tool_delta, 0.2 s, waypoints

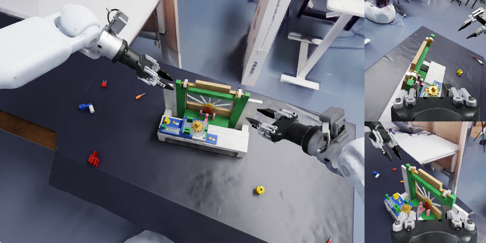R 209 582 307, -48 58 66, 80 -1 60, 45. L -37 595 427, 76 63 -15, 8 -32 -94, 47. Camera 898, 0 90 44, 100 0 0

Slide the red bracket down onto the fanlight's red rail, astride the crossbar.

R500500500500500500499 L446513493501516476501
